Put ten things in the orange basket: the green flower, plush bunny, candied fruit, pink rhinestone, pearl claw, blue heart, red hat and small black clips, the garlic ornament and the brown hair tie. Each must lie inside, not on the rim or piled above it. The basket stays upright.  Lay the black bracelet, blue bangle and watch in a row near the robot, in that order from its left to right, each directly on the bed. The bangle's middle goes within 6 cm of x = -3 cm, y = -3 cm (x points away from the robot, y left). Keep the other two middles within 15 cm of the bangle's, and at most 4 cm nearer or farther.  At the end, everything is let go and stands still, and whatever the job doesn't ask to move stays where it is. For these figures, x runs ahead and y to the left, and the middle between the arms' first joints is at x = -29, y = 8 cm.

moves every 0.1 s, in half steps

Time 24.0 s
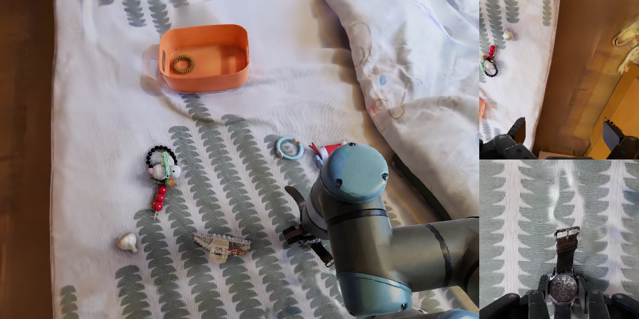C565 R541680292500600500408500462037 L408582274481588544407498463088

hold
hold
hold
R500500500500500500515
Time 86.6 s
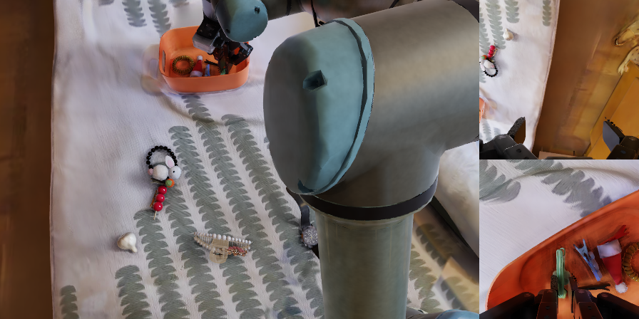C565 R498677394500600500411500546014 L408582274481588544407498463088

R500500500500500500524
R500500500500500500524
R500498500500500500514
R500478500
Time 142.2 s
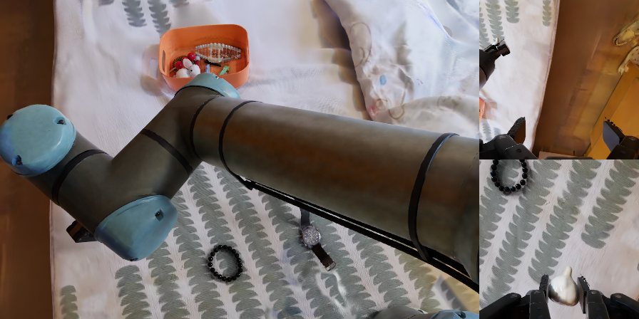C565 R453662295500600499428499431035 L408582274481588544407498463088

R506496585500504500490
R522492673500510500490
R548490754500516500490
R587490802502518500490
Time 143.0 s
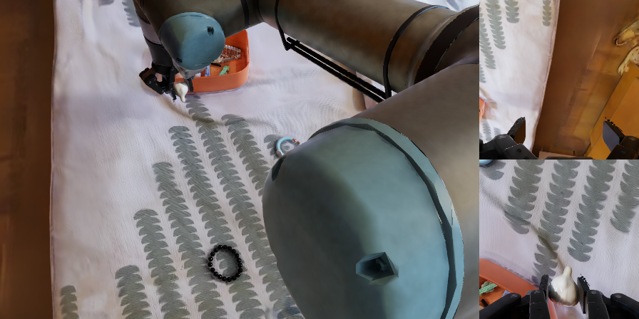C565 R479660369500600500418500443035 L408582274481588544407498463088

R616502653500510498490
R613502631500508500490
R620502633500510500490
R553502556
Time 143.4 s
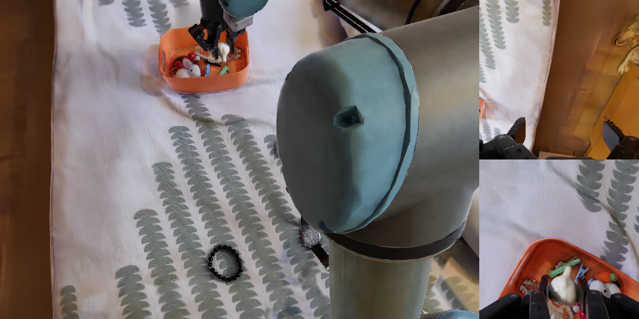C565 R498660392500600500415500447035 L408582274481588544407498463088

R511502514
hold
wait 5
R498532500
R496588499
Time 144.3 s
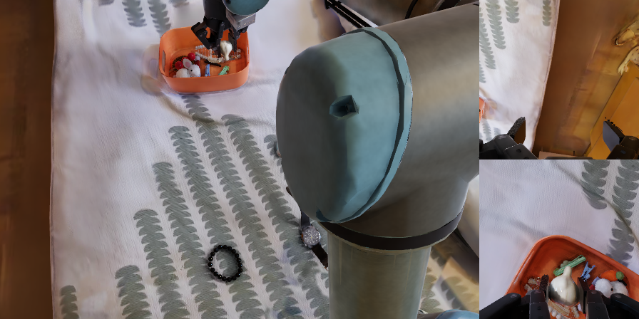C565 R498663393500600500415500447035 L408582274481588544407498463088

R497614497
R499576496
R502524498
hold
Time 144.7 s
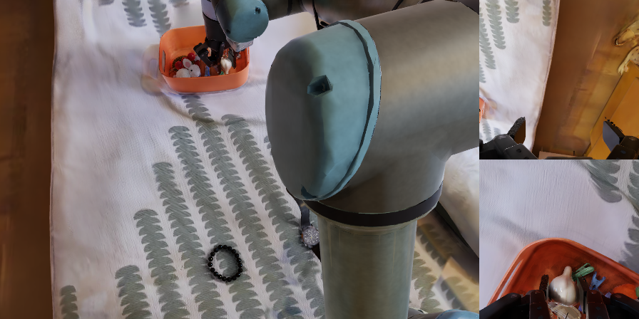C565 R498675393500600500415500447035 L408582274481588544407498463088

hold
hold
R500500498500500500514
R500500498500500500514
R500498500500500500514
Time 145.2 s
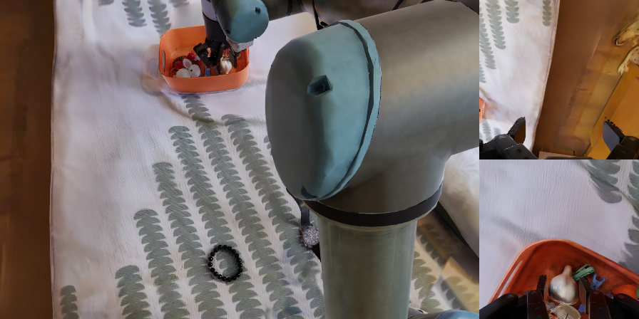C565 R498675393500600500415500447044 L408582274481588544407498463088

R500498500500500500509
R500478500
R500458500
R510426490502514500500
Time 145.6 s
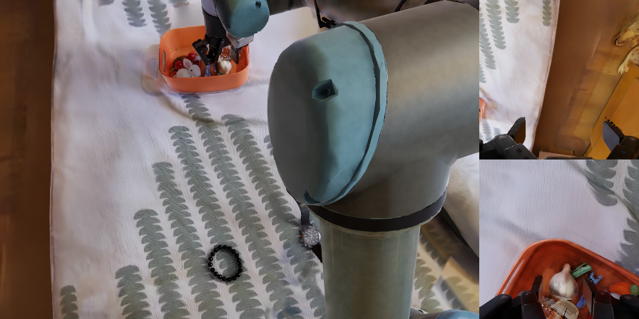C565 R498671392500600499415500448049 L408582274481588544407498463088

R521412477502528500500
R544412449500540500500
R561424431500540500500
R561440431500542500500
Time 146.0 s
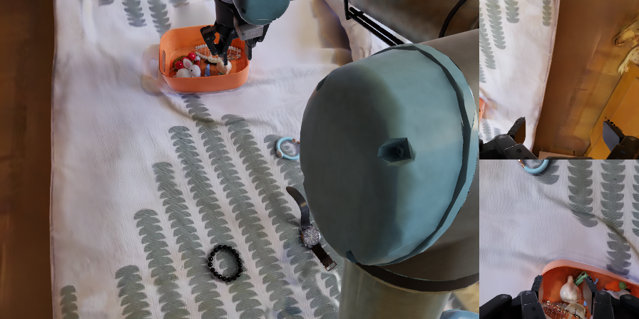C565 R506656383500600500405500469049 L408582274481588544407498463088

R551450444500542500500
R528474469500526500500
R513488485500510500500
hold
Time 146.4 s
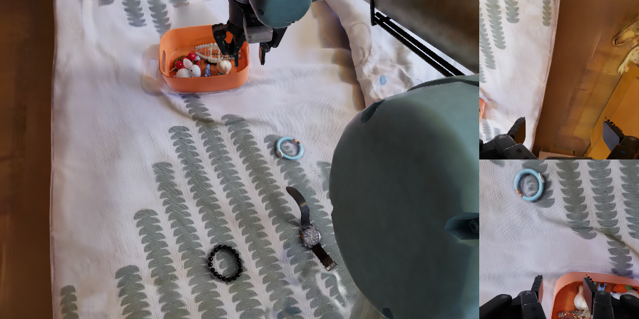C565 R511652377500600500401500483049 L408582274481588544407498463088

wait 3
R507504496500502500500
R528522479500510500500
R558544458500520500500
R583562432500528500500
R596574413500532500500
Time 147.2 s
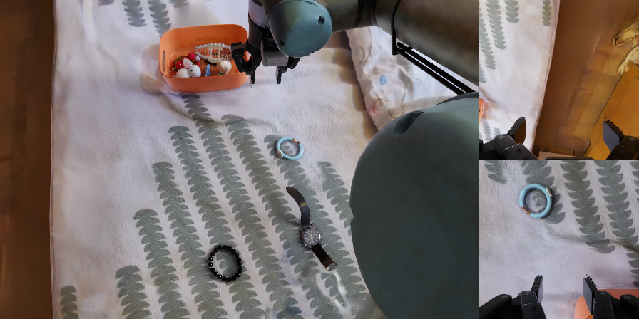C565 R522660369500600499400500495049 L408582274481588544407498463088

R596578397500536500500
R590578390500536500500
R577568393502532500500
R558554409502526500500
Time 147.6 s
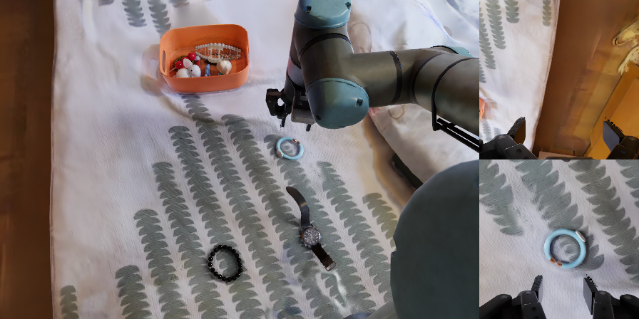C565 R537673349500600500401500516049 L408582274481588544407498463088

R536534441500516500500
R515516474500508500500
R503504495
hold
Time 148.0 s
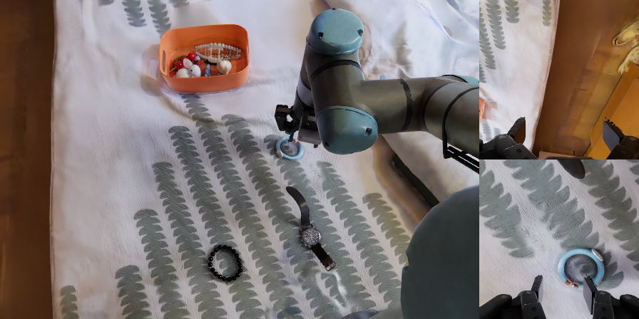C565 R540676344500600500402500521049 L408582274481588544407498463088

hold
hold
R501502494501502506477
R500506490502502510477
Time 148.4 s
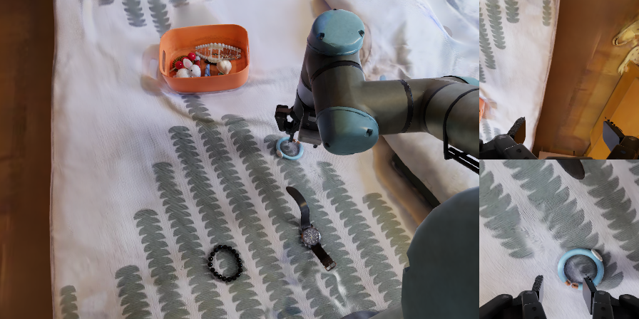C565 R540677343499600500402499522040 L408582274481588544407498463088

R501508487503504512478
R500508490502502510494
R500506490502502508500
R498506492502502508500
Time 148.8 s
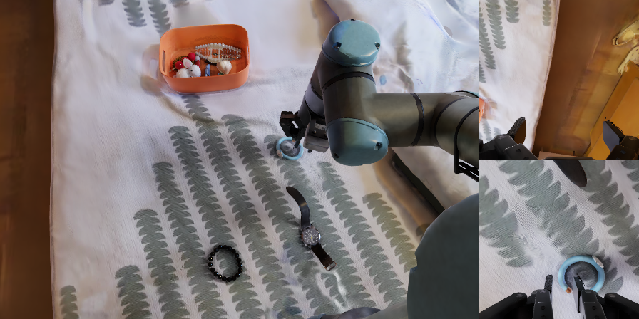C565 R540678341493600502403492523026 L408582274481588544407498463088

R499506494
R499508496
R499508496501500504500
R499508496
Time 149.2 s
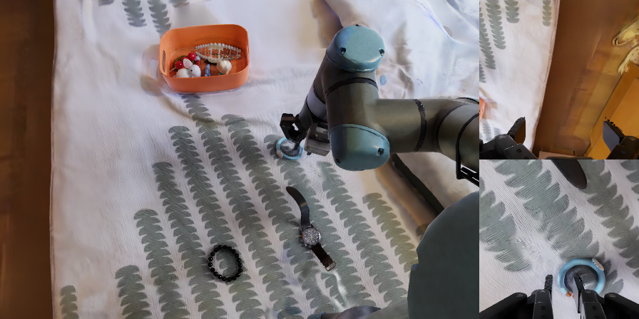C565 R540679341490599502404490524026 L408582274481588544407498463088

R499508496
R500506498500502502500
R500506498
R500506500
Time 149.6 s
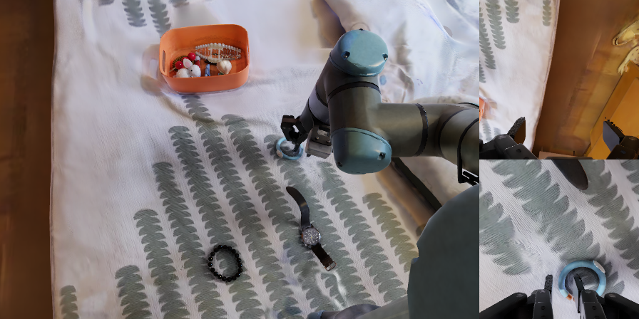C565 R540680340489599503404488525026 L408582274481588544407498463088

R500506500
R500508500
R500508500
R498508500
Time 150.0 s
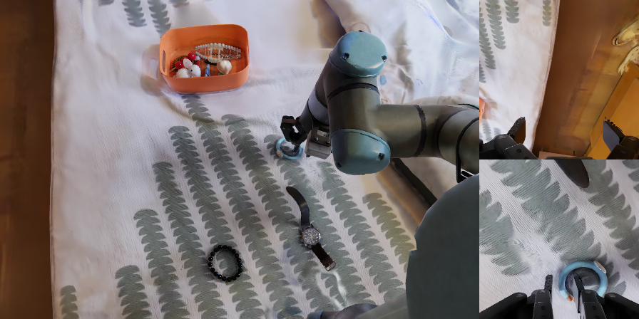C565 R540681340489599503404488525026 L408582274481588544407498463088

R498506498
R500506498
R500504498
R500504500
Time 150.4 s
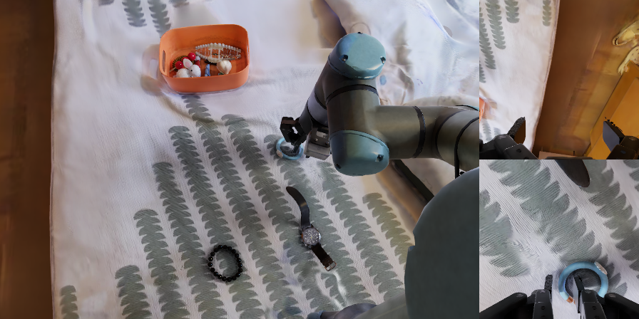C565 R540682340489599503404488525026 L408582274481588544407498463088

hold
R500504500
hold
R500504500
R500504498
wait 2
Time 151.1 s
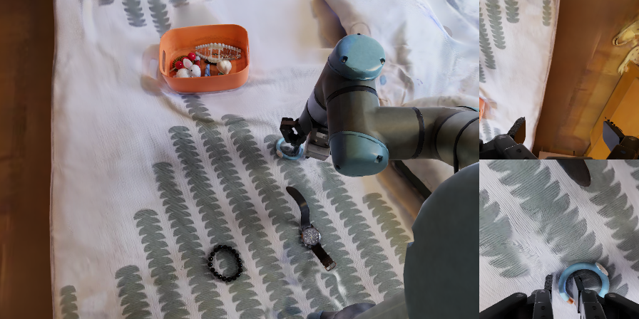C565 R540682340489599503404488525026 L408582274481588544407498463088

hold
hold
R500502500500500500474
R500500500500500500474
R500500500500500500476
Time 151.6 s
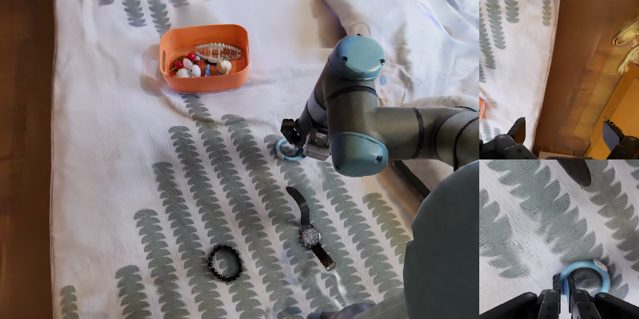C565 R540682340489599503404488525009 L408582274481588544407498463088

R500500500500500500490
R500500500500500500490
R500500500500500500490
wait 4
R500478500499500496491
R500458500499500494491
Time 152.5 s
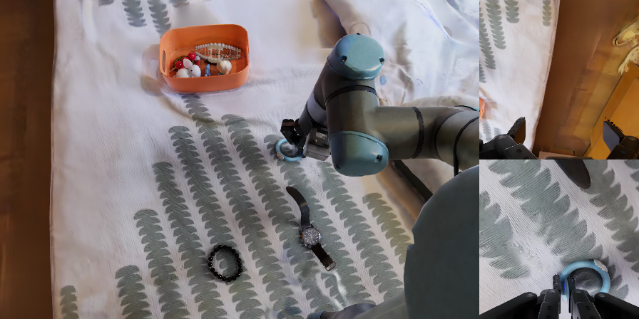C565 R540681340490599502404490525009 L408582274481588544407498463088

R500420500498498490491
R500400498498498492491
R491390467498498490491
R482398436498500492491
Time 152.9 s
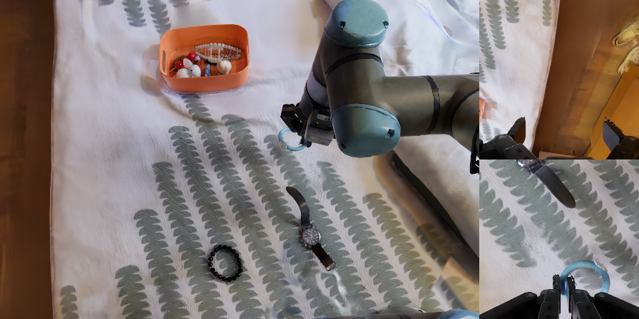C565 R539664336495600500403495524009 L408582274481588544407498463088

R476422421498500490491
R481440431500500492491
R489470459501500494491
R497486484
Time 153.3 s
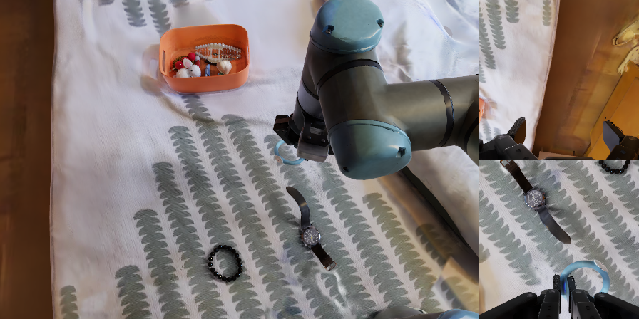C565 R536654325500600500403500524009 L408582274481588544407498463088

hold
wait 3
R489514480
R463548426
R442590357
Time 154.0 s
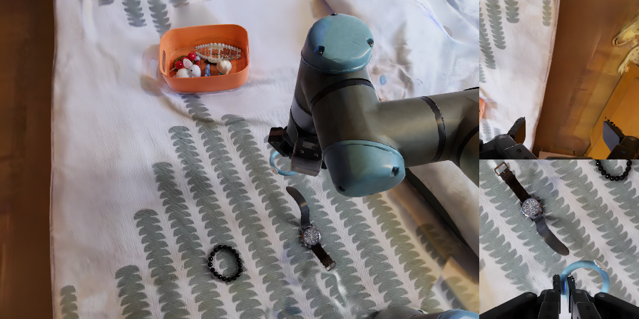C565 R532660318500600500403500524009 L408582274481588544407498463088

R440612311
R460608312
R480578361
R494538434
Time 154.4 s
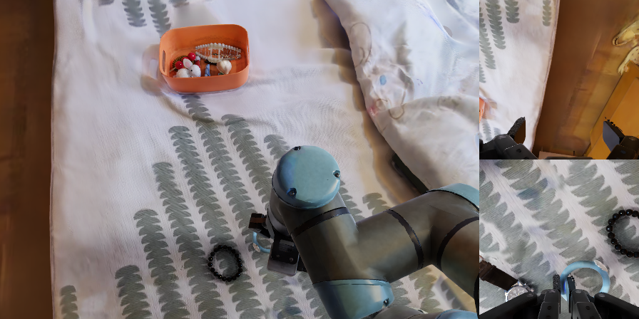C565 R525676288500600500403500524009 L408582274481588544407498463088

R498510482
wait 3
R502502500
R502504500
R502506500500498500491
R500506500
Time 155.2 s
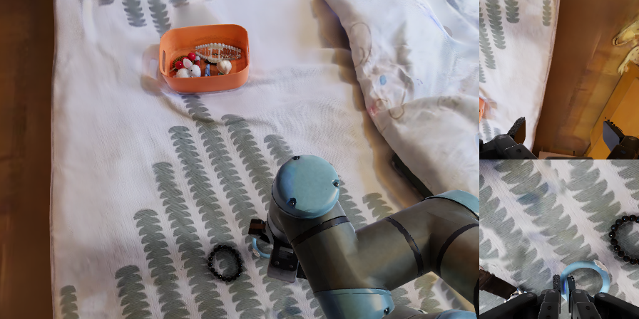C565 R525678287500600500403500524009 L408582274481588544407498463088

R500506500
R500506500
R500506500
R500506500
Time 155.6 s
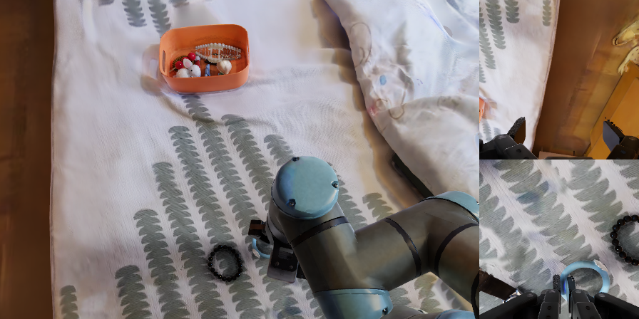C565 R525679287500600500403500523009 L408582274481588544407498463088

R500506500
R502506498
R502506498
R502506500
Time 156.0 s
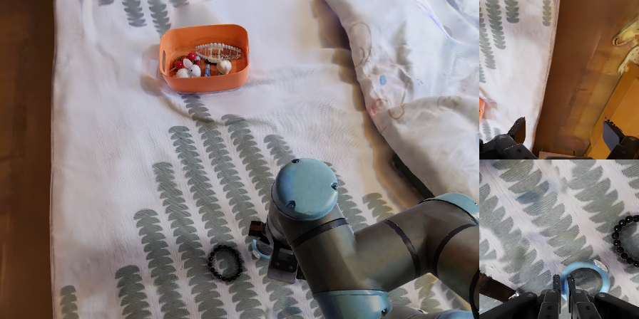C565 R525679287500600500403500523009 L408582274481588544407498463088

R500504500
hold
R500500500
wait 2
R500498500
hold
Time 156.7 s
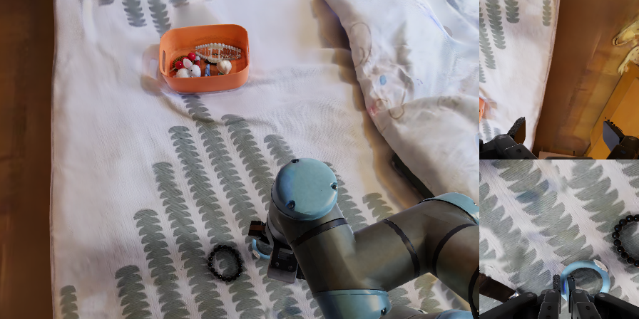C565 R525680287500600500403500523009 L408582274481588544407498463088

R500498500500500500515
R498498502500500500515
R498498502500500500515
R498498502500500500505
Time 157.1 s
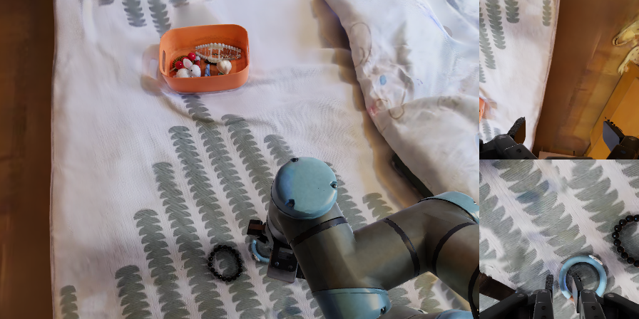C565 R525680287500600500403500523024 L408582274481588544407498463088

R500480500
R500462500
R498432502
R498416502
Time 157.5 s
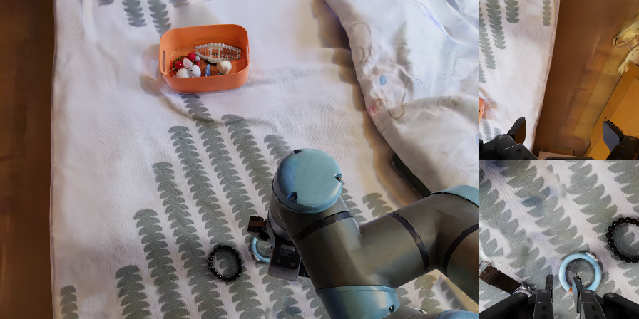C565 R525672287500600499403500523024 L408582274481588544407498463088

R498396502
R500390500
R500400500
R500418500
